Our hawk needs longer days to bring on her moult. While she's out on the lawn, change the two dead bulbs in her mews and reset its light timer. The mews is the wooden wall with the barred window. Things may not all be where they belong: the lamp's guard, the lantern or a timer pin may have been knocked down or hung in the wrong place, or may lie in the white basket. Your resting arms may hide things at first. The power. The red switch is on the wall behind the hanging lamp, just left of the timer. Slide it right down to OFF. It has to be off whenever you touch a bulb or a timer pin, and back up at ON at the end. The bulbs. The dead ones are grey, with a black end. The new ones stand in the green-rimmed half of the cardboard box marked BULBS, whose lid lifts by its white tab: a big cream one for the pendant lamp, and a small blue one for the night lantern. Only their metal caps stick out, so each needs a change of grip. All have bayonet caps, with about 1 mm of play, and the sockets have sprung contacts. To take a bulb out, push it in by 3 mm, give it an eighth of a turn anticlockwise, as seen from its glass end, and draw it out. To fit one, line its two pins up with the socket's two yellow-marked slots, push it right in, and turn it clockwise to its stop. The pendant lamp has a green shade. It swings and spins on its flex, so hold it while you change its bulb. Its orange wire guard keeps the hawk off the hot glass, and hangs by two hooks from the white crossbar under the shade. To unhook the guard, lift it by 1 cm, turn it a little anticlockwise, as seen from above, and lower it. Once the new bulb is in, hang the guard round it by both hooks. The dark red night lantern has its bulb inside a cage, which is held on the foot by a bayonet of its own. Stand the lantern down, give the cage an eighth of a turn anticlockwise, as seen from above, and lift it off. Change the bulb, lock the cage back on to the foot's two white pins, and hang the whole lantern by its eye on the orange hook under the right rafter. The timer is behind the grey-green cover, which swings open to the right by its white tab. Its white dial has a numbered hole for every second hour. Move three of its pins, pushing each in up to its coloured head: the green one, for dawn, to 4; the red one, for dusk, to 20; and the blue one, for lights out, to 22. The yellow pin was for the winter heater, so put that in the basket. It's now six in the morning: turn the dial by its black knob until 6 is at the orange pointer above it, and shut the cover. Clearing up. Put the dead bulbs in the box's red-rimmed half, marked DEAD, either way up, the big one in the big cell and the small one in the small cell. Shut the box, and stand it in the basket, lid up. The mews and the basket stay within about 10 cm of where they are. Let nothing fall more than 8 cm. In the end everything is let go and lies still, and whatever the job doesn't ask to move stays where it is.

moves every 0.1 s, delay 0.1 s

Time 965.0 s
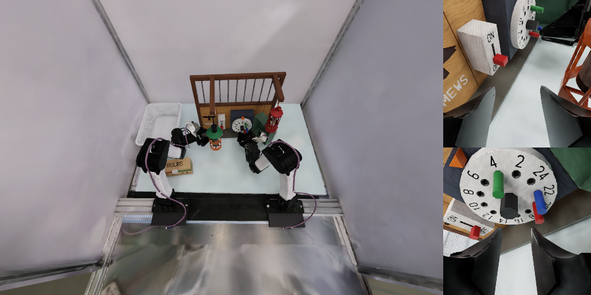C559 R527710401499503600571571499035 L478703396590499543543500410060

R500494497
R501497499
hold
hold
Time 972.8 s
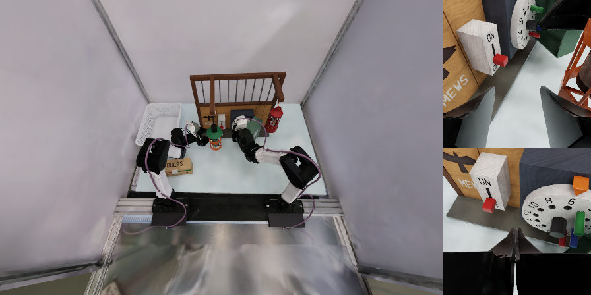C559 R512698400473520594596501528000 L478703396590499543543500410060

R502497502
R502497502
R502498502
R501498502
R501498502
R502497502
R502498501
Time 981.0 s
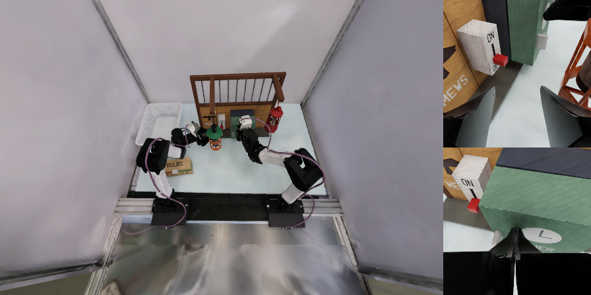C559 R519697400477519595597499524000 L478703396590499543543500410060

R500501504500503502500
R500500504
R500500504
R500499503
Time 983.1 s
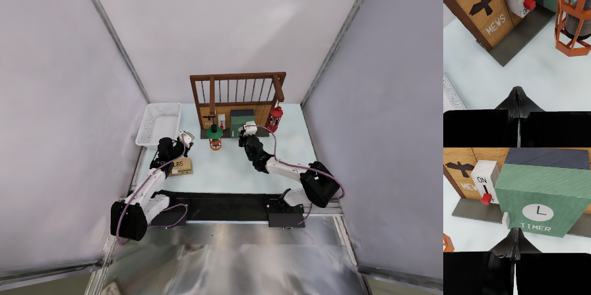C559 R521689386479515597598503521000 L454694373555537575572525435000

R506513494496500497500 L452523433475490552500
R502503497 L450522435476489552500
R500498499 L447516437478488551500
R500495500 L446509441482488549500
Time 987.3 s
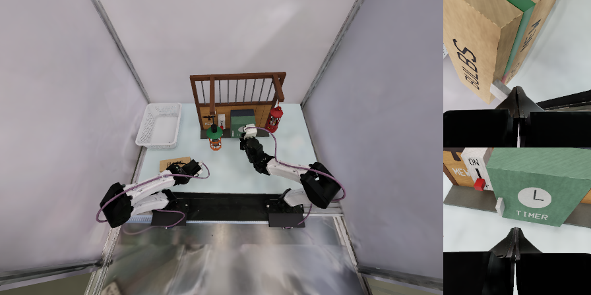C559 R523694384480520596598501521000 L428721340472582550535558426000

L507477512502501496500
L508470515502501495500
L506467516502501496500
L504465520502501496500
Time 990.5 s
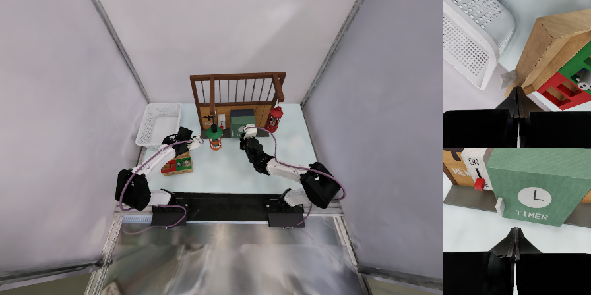C559 R523694384480520596598501521000 L426705371473582550536557426000

L500496504
L498496503
L498496503
L497496502
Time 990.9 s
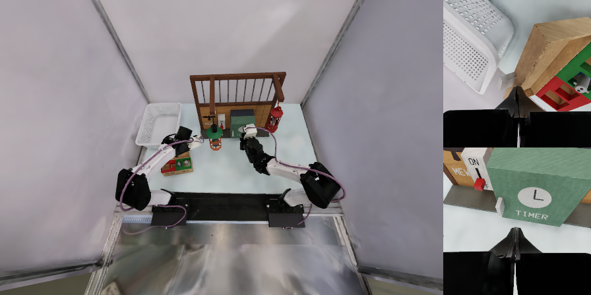C559 R523694384480520596598501521000 L427705372476583551537556426000

L497497501
L497498500
L497498499
L498499499
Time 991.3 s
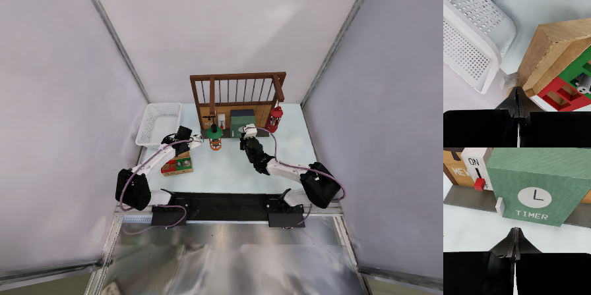C559 R523694384480520596598501521000 L427704372476582551537557426000

hold
hold
hold
hold
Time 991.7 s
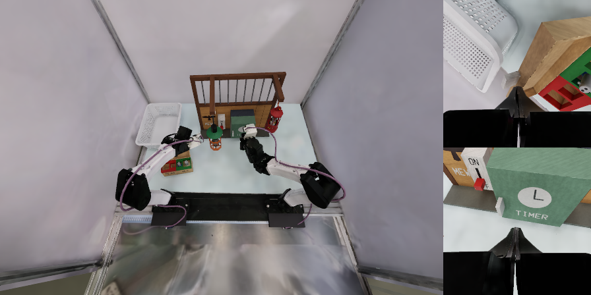C559 R523694384480520596598501521000 L426704372475582552536558427000

hold
R486504482504494501540 L505488491500500499500
R473508463507487503540 L509475484500500498500
R462513445510482504540 L518465480503501490540
R461514439512480504540 L526461479506502482540
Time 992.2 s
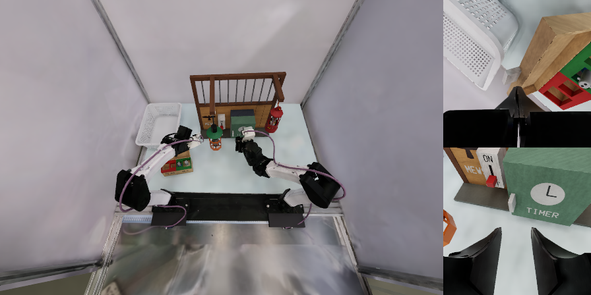C559 R517696378471518594596502529039 L427701371475582552537558427003

R464504445514482506540 L533466480508503472540
R465499452515484508530 L540473482508505465527
R470498470513488507508 L547477485508507460524
R474496485512492506500 L552476488509509456514
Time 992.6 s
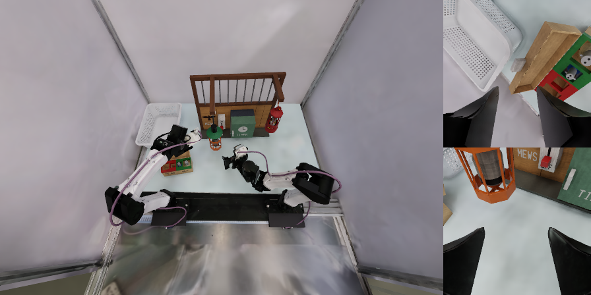C559 R503702359449509586586502551082 L434688367495578563548557434057

R480491509509497505500 L555473491510510454500
R480488523507499504500 L556472493512510453500
R484484521506500504500 L556474494511510453500
R490483515505500503500 L555476494511510453500
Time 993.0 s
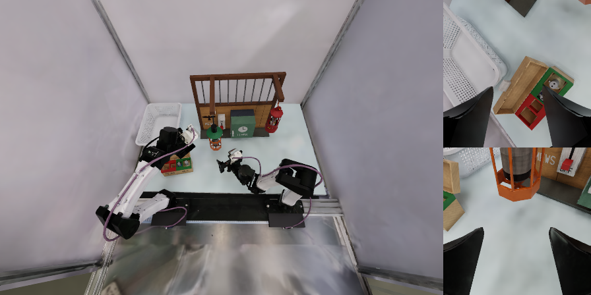C559 R496704360446503584584501554083 L446678364528563572563544436064

R498490505504499501500 L555472495511510453500
R500494502 L555468496513510453500
R500494502 L555464497514511453500
R501494503 L555461497515511454500
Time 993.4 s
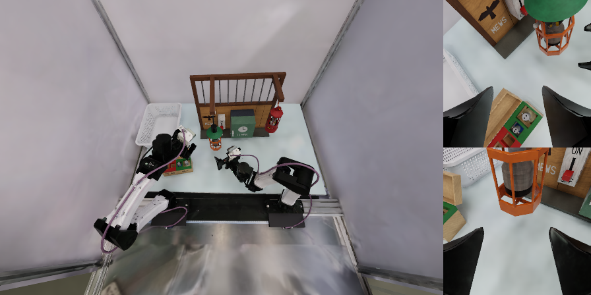C559 R494702362445500584584502555083 L457672362552538576574524437064

R501495503 L554464502513511460500
R501496502 L551466507511509466500
R501497501 L545472517508507476500
R500497500 L541482525505505484500
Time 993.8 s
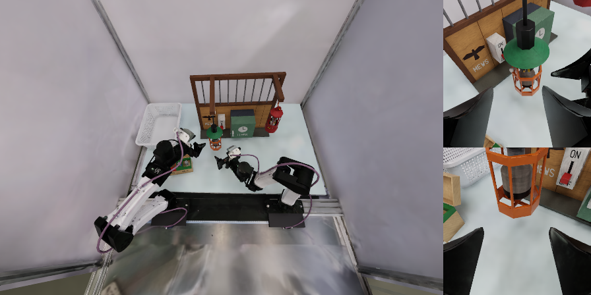C559 R494701362445499584584500555083 L470665363566509575574506433064

R500498500 L529491520503503491500
L518491511503502493500
L510484501505502494500
L506479497506502493500
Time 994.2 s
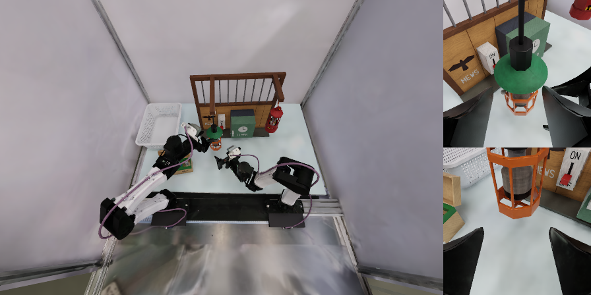C559 R494701362445499583583500555083 L478667370567507574574501432064

L506484496504503495500
L506487495503503495500
L506490496502503496500
L505493497502502497500
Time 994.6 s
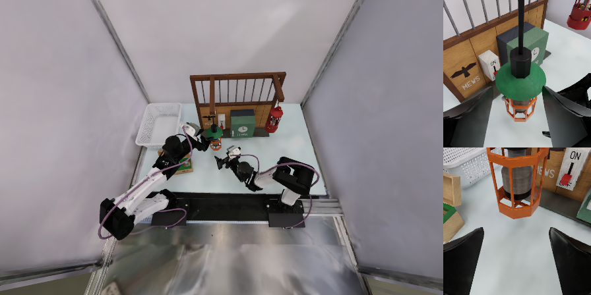C559 R494701362445499583583500555083 L478663369568502574574500432064

L503497498
hold
L500502500
L500504500
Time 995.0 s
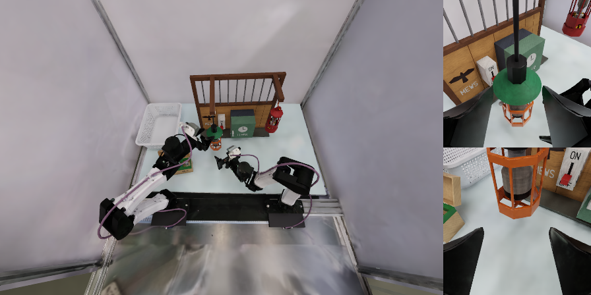C559 R494701362445499583583500555083 L479661369568498573573500432064

L500503500
L500503500
L500503500
L500503500
L500503500
L500503500
L500503500
L505503506
L509503512
L514502517500501500500
L516497518
L512489513504501497500
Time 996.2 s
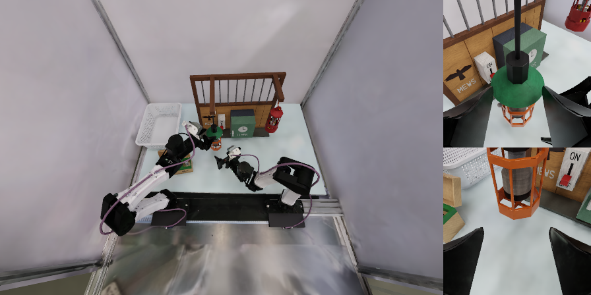C559 R494701362445499583583500555083 L482666372569503573573499431064

L511482510505500496500
L510481509505500496500
L511484510504500497500
L508487509504500497500
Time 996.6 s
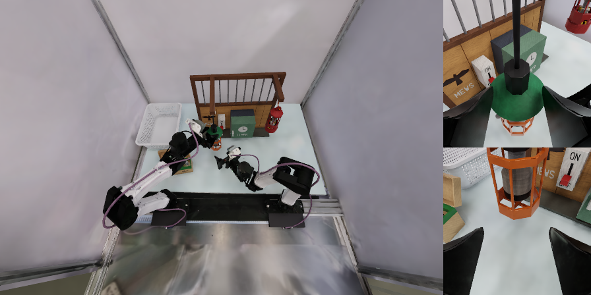C559 R494701362445499583583500555083 L485665375569502572572499431064

L507489509503499498500
L507489508503499498500
L508489509503499498500
L508489510503499498500
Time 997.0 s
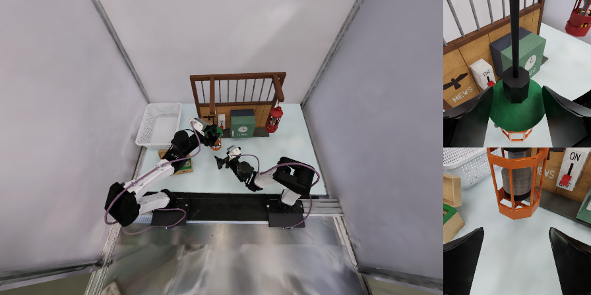C559 R494701362445499583583500555083 L487665376570501571571499430064

L506489509503499498500
L504488507503499498500
L502487505503499498500
L501488504503499498500
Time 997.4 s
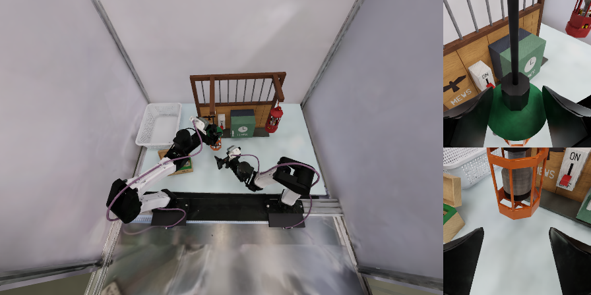C559 R494701362445499583583500555083 L488666378570501571571499430064

L501488503503499498500
L501489503503498498500
L501491503502499498500
L501494503
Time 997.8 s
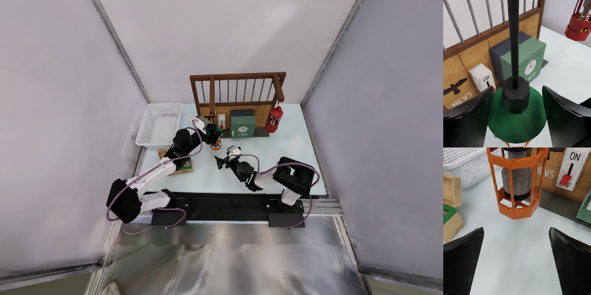C559 R494701362445499583583500555083 L488664378570499571571500430064

L500498502
hold
hold
hold
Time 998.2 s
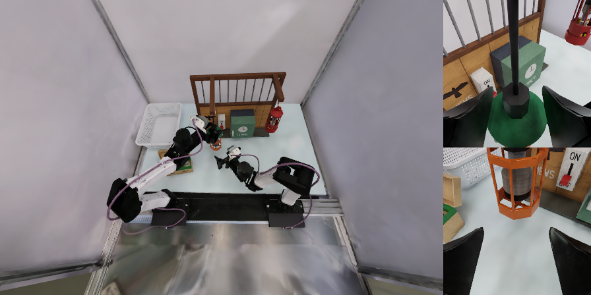C559 R494701362445499583583500555083 L489662379570498572572500430064

hold
L499501500500499500460
L499501500500499500460
L499501500500500500460
L500501499500500500472
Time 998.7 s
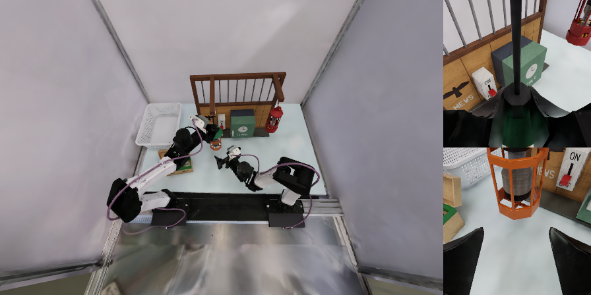C559 R494701362445499583583500555083 L489662379569498572572500431028

L500501499500500500473
L500501499500500500473
L500502498500506501490
L501502497500512502490
L501502496499518502490
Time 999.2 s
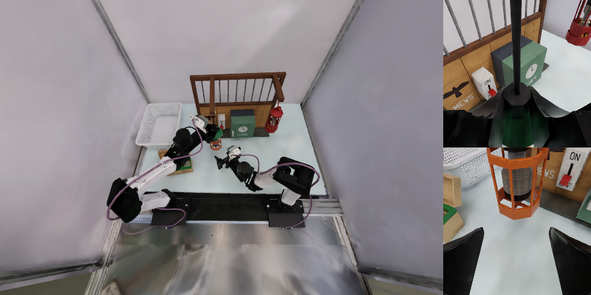C559 R494701362445499583583500555083 L489662379570498571571499430028

L503502494499523503490
L503502495499518502490
L503502495500513502490
L502502496499507502490
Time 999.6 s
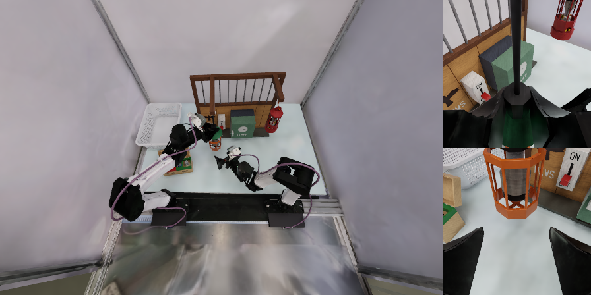C559 R494701362445499583583500555083 L489662378581498559559500419028

L501501497500505502490
L501501497500504501490
L502501498499504501490
L502502498499503501490
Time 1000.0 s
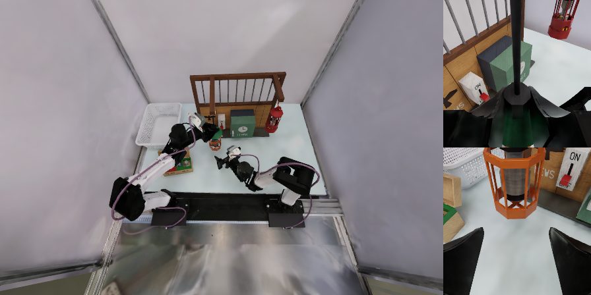C559 R494701362445499583583500555083 L489662378582498558558500418028

L501501498
L501501498
L501501498
L501501499
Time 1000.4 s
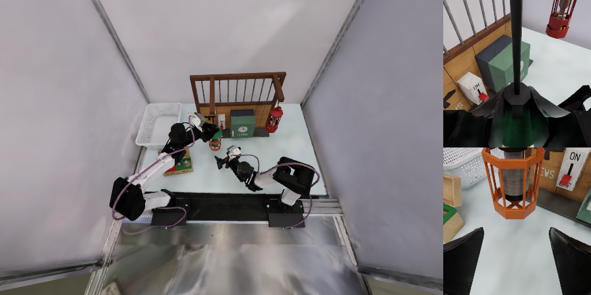C559 R494701362445499583583500555083 L489662378583499556556499417028

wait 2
R493500508499501500500
R486500515
R481500521499502500500
R481507522
R487514514496500497500
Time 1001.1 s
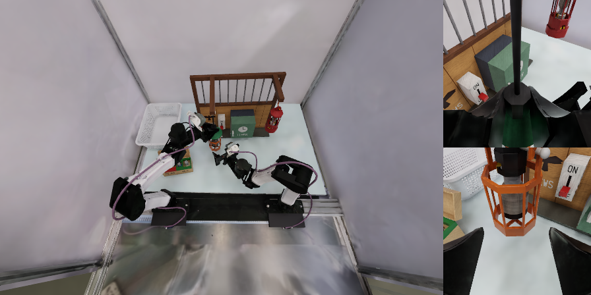C559 R491697367447495585585502553083 L489662378583499556556499417028

R490515512496499496500
R490513510497498497500
R488512511497498497500
R490514508497498497500
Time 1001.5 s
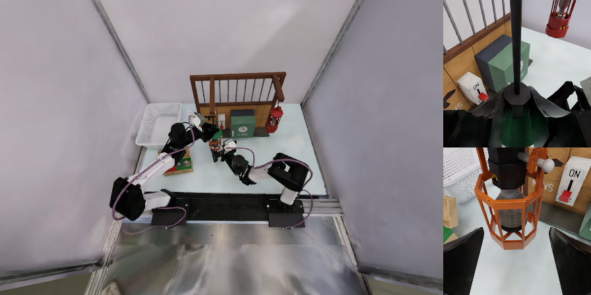C559 R488697372448496585585502552083 L489662378583499556556499417028

R491514506497498497500
R491513505498499498500
R491512507498499498500
R490512508498499498500
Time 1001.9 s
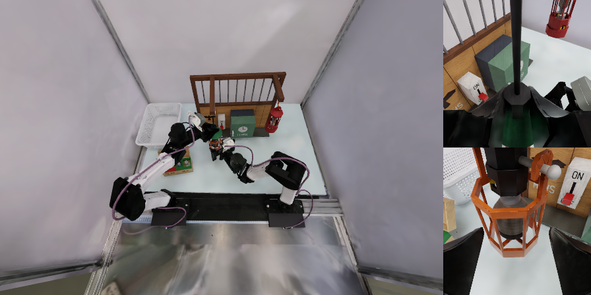C559 R487698374447497585585502553083 L489662378583499556556499417028

R491510508498499498500
R493510506498499498500
R494511503497499497500
R496513501497499497500
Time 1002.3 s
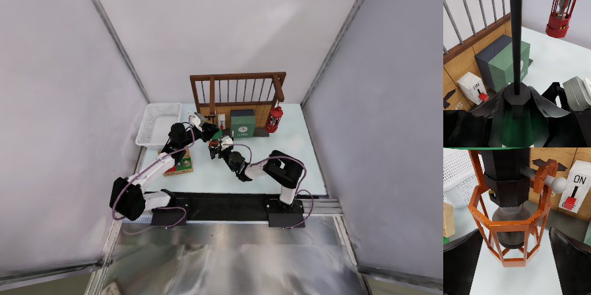C559 R485697376448496585585502553083 L489662378583499556556499417028

R496513500497499497500
R496511500498499498500
R496511500498499498500
R497510500498499498500
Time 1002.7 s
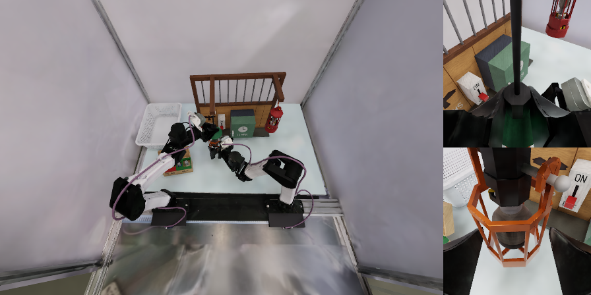C559 R485698376447497585585502553083 L489662378583499556556499417028

R498507500
R499503500
hold
R500500500500500500460
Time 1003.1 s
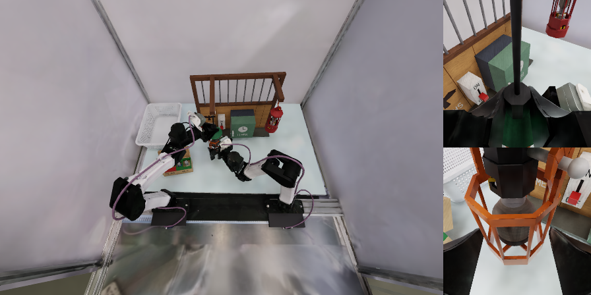C559 R484700376447500585585501553083 L489662378583499556556499417028

R500499500500500500460
R500499500500500500460
R500499500500500500460
R500499500500500500460
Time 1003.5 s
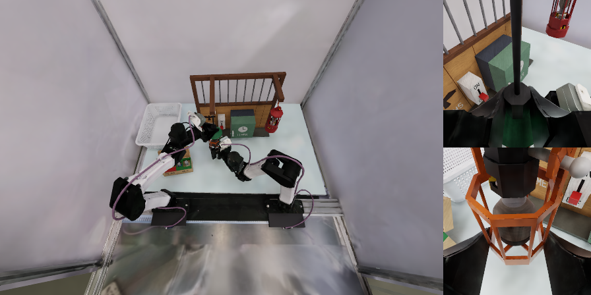C559 R484701376446500584584501554064 L489662378583499556556500417028

R500499500500500500460
R500496500
R501494500
R501491500
R501489500
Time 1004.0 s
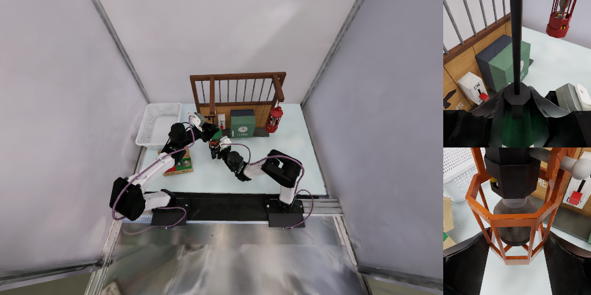C559 R484701376446500584584501554064 L489662378583499556556500417028

R502489500
R502489500
R502489500
R502489500
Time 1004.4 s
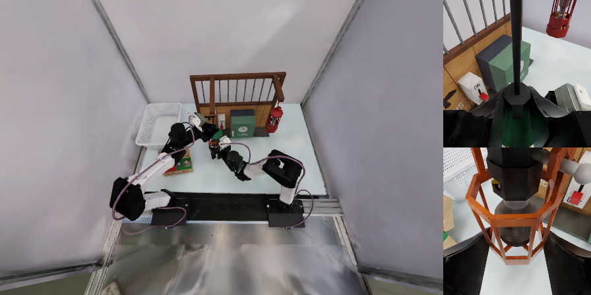C559 R484700376446501584584501554064 L489662378583499556556500417028

R502489500502494502490
R502489500502487502490
R501490499502481502490
R502490497502478502490
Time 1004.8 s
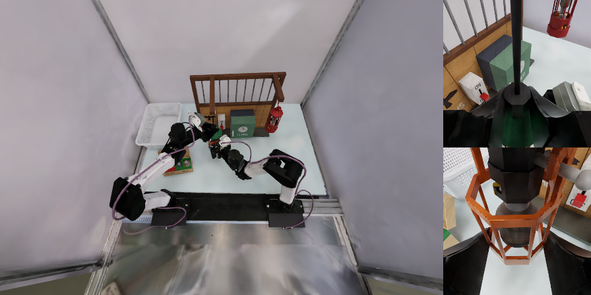C559 R483700377441502581581501559064 L489662378582499557557501418028

R502490495502476502490 L502501498
R501491493502474502490 L502501496
R501491491502473503490 L503501496498503499490
R501491490503473503490 L503501495498503499490
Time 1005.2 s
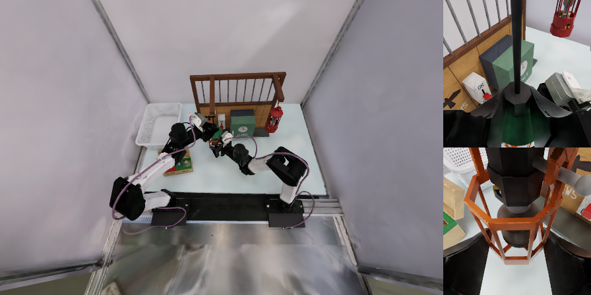C559 R483700378424503565565500576064 L489662379582499558558503418029

R500491489502473503490 L503501495498503499490
R499491490502473503490 L502501495498503499490
R498491491502480503490 L502501496
R497492493503486503490 L501500497
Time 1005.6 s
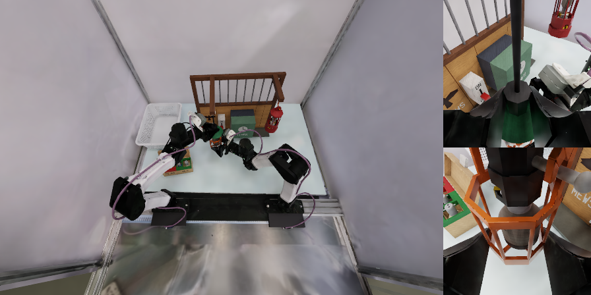C559 R485699377413502549549501587064 L489663378582499557557500418030

R495497492502492502490 L501500498
R494499492501494501490
R496499495502497501490
R496499497
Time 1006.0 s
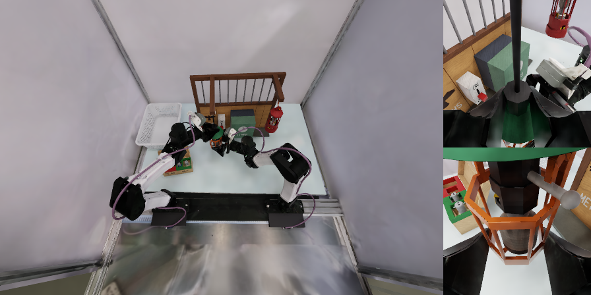C559 R484698376409501541542501591064 L489663378583499556556499417030

R497499498
R497499499
R498498499
R499497499
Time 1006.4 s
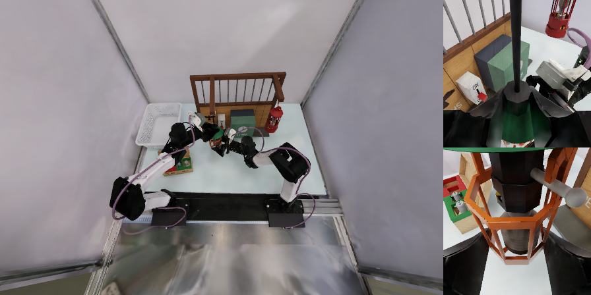C559 R484698376409500541541501591064 L489663378583499556556499417030

R499498500
hold
hold
hold
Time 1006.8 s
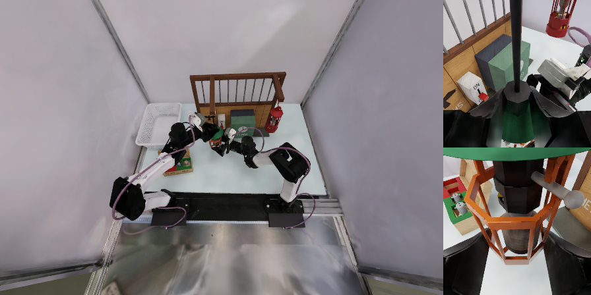C559 R484698376409499541541500591064 L489663378583500556556500417030

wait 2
R501507501499500499490
R502513501499500498490
R503520502499500497490
R504523502500500496490
